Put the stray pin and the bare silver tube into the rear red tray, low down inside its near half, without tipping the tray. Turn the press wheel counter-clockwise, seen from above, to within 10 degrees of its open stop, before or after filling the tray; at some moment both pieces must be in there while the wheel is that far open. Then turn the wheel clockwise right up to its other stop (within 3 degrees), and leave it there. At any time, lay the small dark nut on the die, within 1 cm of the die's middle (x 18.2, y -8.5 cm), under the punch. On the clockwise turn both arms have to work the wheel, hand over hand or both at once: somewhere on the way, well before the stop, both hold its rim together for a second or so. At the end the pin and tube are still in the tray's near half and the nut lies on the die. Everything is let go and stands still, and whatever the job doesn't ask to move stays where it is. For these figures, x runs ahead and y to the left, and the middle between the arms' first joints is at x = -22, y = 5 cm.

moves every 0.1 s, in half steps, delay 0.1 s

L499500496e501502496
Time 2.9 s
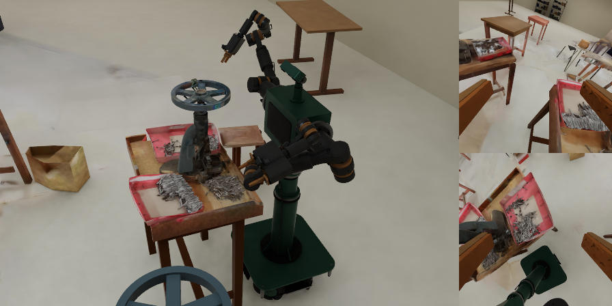C534 R494705767445581481521536591072e552690841 L514719532412534467457471585072e524749566

L497506486497498497500e503514486
L498508470493494495500e508526471
L498510453491492495500e512536455
L498512440489490494500e520546439
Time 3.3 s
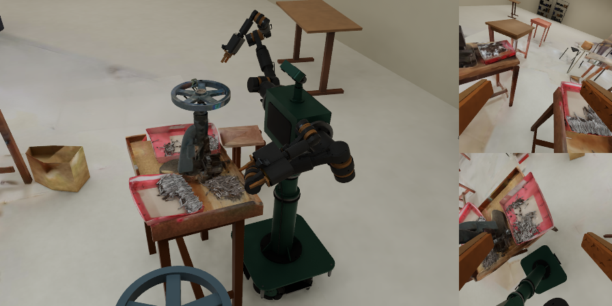C534 R494705767445581481521536591072e552690841 L514719526413533463454475585072e526753560

L500516428486488493500e528556427
L504518418483488489500e540562417
L505518415481488489500e553564406
L506520411479490488500e566568398
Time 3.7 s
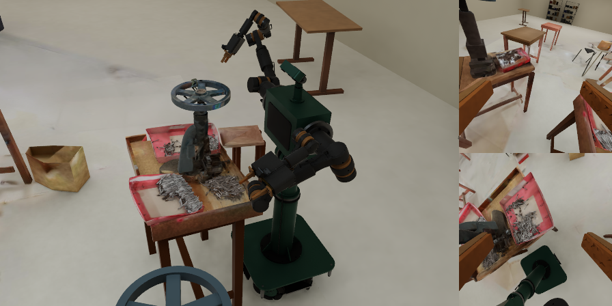C534 R494705767445581481521536591072e552690841 L515720509418530451445488583072e534764543

L508522412478492486500e582566396
L511524415478492484500e596558392
L509526421480496480500e611550391
L509528429480500478500e625538394
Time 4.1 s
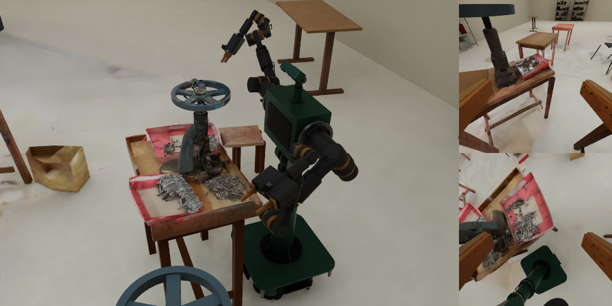C534 R494705767445581481521536591072e552690841 L517722492424529442442508581072e553775521

L510530436482504479500e636526400
L511534446483506477500e646510408
L511538457488508474500e649490415
L509542469490510473500e649470424
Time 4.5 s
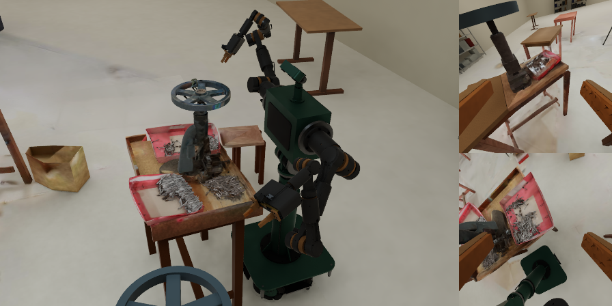C534 R494705767445581481521536591072e552690841 L518727481425532442449527582072e581776501

L507542479495512473500e646452436
L508546490499514472500e637432445
L508544501501514473500e626416456
L507546511506512472500e611400468
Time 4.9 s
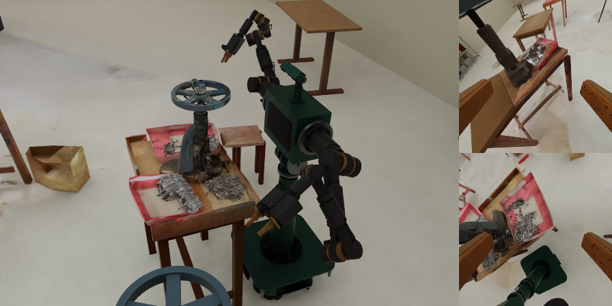C534 R494705767445581481521536591072e552690841 L519733480425544450464537586072e609763489

L505546521510510472500e594390476
L506546530512510472500e575384487
L506544536513510475500e561382496
L503544539515508476500e543382505
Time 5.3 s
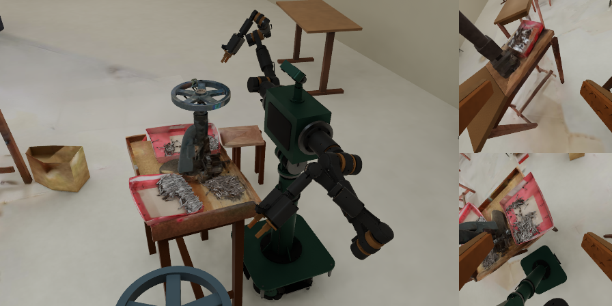C534 R494705767445581481521536591072e552690841 L519741487430560461478535591072e626740486

L501544545515504476500e523384508
L500540547516502478500e508392513
L500542549516502478500e496404516
L498530546514502484500e491414518
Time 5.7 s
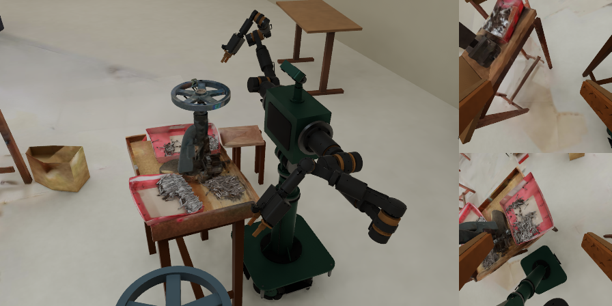C534 R494705767445581481521536591072e552690841 L519748498439574471487526596072e630717488

L498530542512500485500e485426518
L500526536511498487500e483438517
L500524530510498489500e482452515
L499520521507498492500e486468510
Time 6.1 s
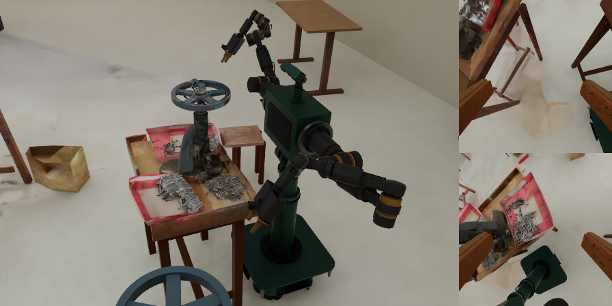C534 R494705767445581481521536591072e552690841 L518753506446581477489520597072e628704491

L500514511505498493500e490484505
L501510503e496496501
L500508500
L500506500
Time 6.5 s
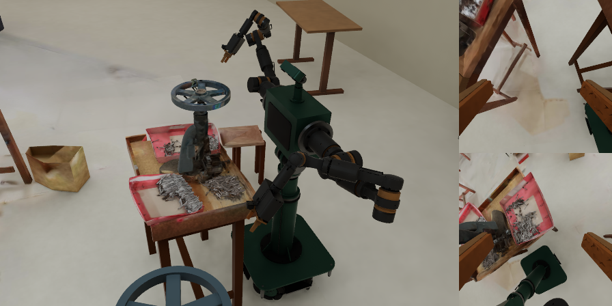C534 R494705767445581481521536591072e552690841 L518754508448582478489519598072e626701493

L501506498
L503506499
L502504501
hold
L499500496e498502499
L497498486501490498500e492488504
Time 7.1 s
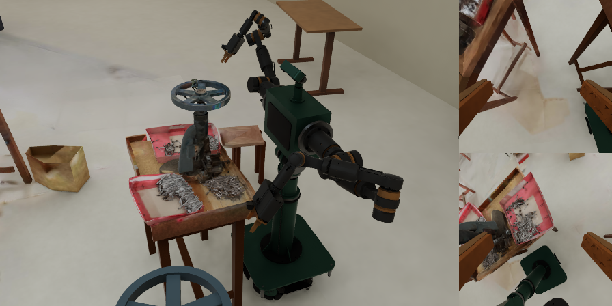C534 R494705767445581481521536591072e552690841 L518754507448583478489519598072e625699493

L490494473501478496500e478468513
L485490465502470494500e465450521
L477486464500464494500e449440529
L464482470499460496500e430434536
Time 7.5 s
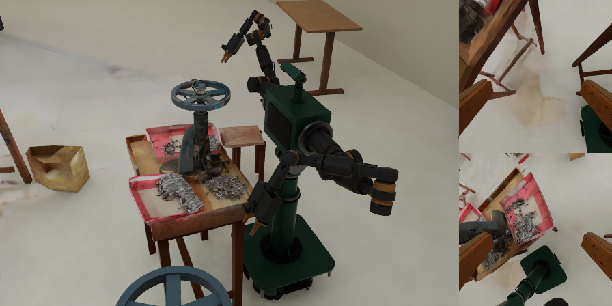C534 R494705767445581481521536591072e552690841 L515752500456585469468517593072e618691497

L447482487501458496500e410434544
L430486511503458499500e387440553
L411496540504460501500e370452562
L397510574506464502500e355468571
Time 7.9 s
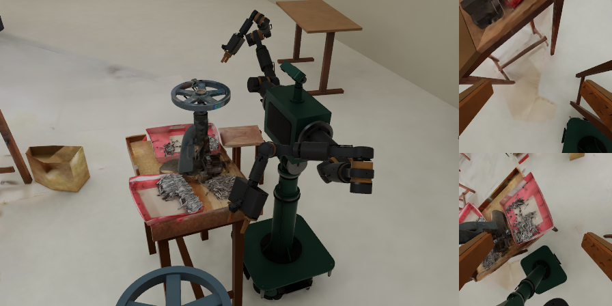C534 R494705767445581481521536591072e552690841 L501748502467586460440514579072e596680508

L388530611510468501500e344488580
L388554647516472502500e341512587
L395578679521474501500e345534593
L414598705527476497500e352554598
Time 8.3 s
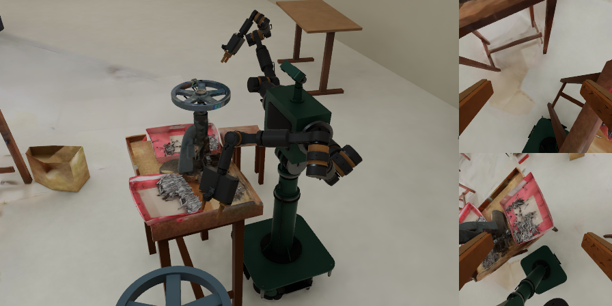C534 R494705767445581481521536591072e552690841 L477757531474589463423504563072e566681525

L439610723531478492500e367568599
L467612728532480488500e386578599
L491608726531482486500e404582595
L511600712529484483500e423582589
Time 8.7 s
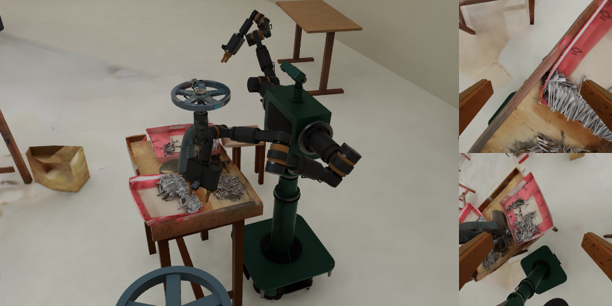C534 R494705767445581481521536591072e552690841 L469779578485597482413496549072e541694545

L526584688528484482500e443574577
L534564654523486483500e461562562
L530544613517492487500e475546546
L519526564509496493500e486526527
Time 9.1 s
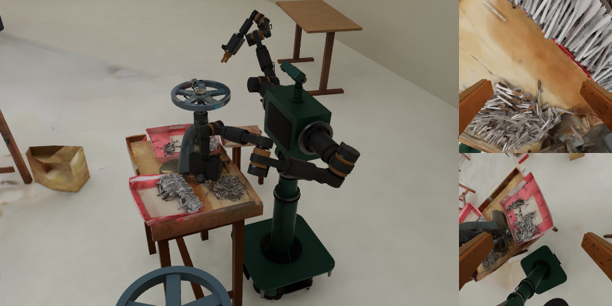C534 R494705767445581481521536591072e552690841 L474793611498600498409499540072e531707559

L509510522e494510511
L501502504
L500500500
hold
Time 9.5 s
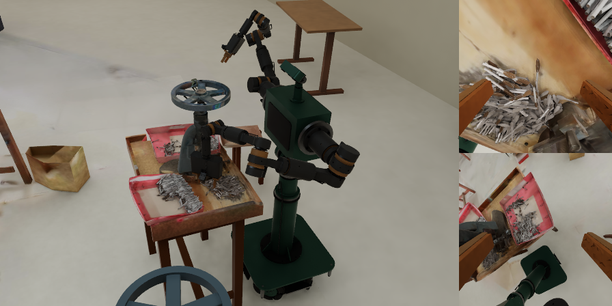C534 R494705767445581481521536591072e552690841 L475794614499600499408499540072e530709562

hold
hold
L500510500500500500460
L500520500500500500460
L500524500500502500460
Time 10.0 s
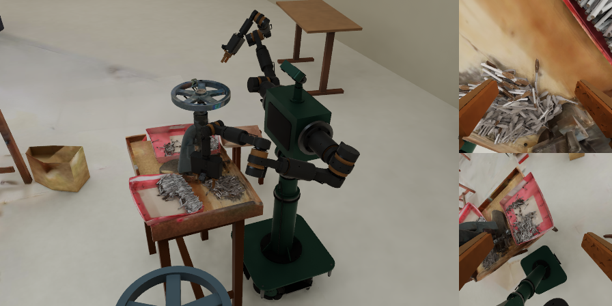C534 R494705767445581481521536591072e552690841 L475796614499600500408499540052e529710562

L500522500500502500464
L500514500501500498476
L500512500501500498487
L499516502500502500495
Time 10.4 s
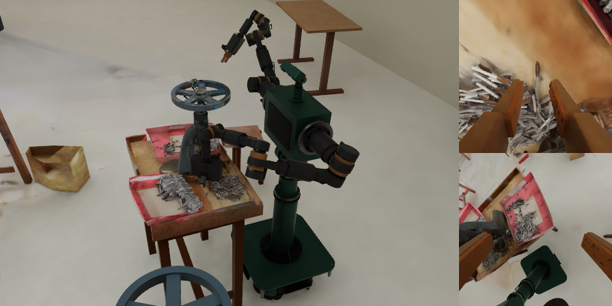C534 R494705767445581481521536591072e552690841 L475799614500600500408500540018e529712561

L501516503
L502514501
L500512500
L500508500
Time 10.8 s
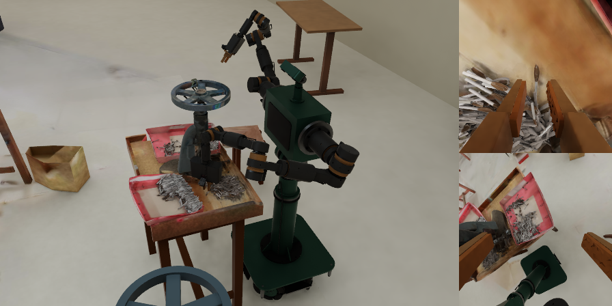C534 R494705767445581481521536591072e552690841 L475802614499600500409499540016e528713561

L500508500
L500508500500502500500
L500508500
L500508500
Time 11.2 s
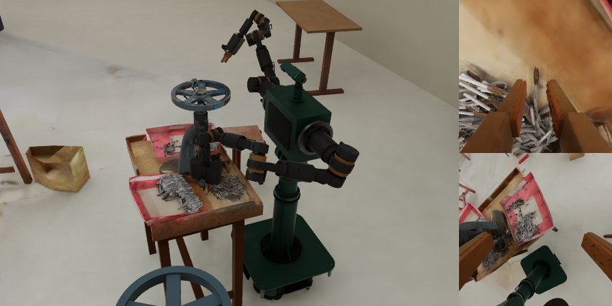C534 R494705767445581481521536591072e552690841 L475804614499600500409499541016e528714561

L500508500
L500506500
L500504500
L500504500
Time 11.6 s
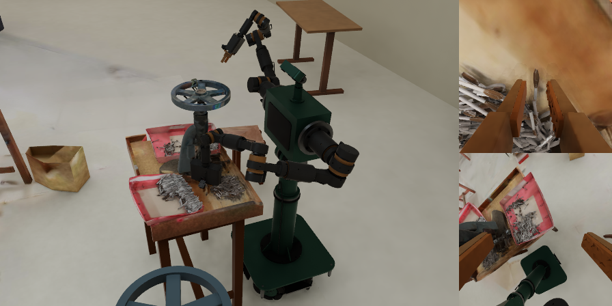C534 R494705767445581481521536591072e552690841 L475805614499600500409499541016e528715562

L500506500
L500506500
L500504500
L500504500
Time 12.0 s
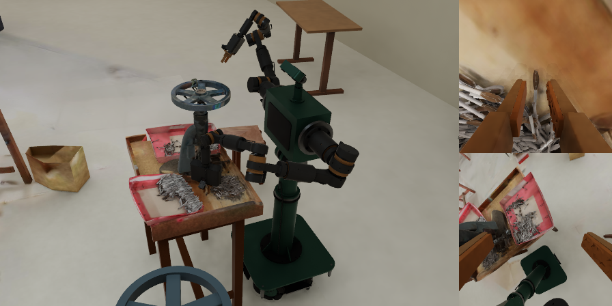C534 R494705767445581481521536591072e552690841 L475806614499600500409499541016e528716562

L500506500
L500506500
L500504500
L501504498
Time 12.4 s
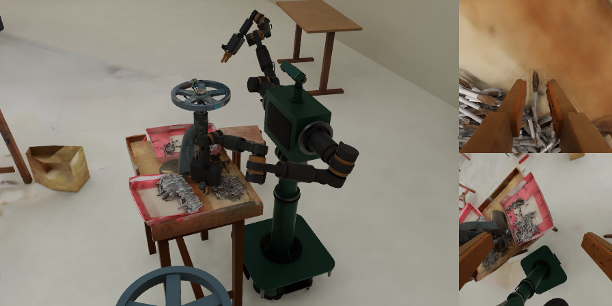C534 R494705767445581481521536591072e552690841 L475807614499600500409499541016e528716562

hold
L500504500
L500504500
hold
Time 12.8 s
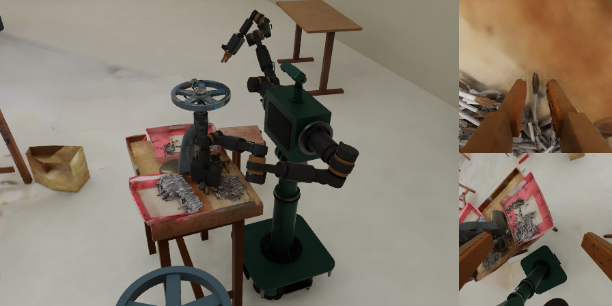C534 R494705767445581481521536591072e552690841 L475808614499600500409499541016e528717562

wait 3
L500502500500504500500
L501504498
L501504498
L501504498
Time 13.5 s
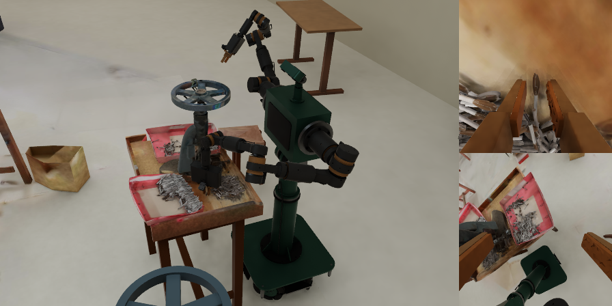C534 R494705767445581481521536591072e552690841 L475808614499600500410499543016e528717562

L500504500
L500506500
L500506500
hold
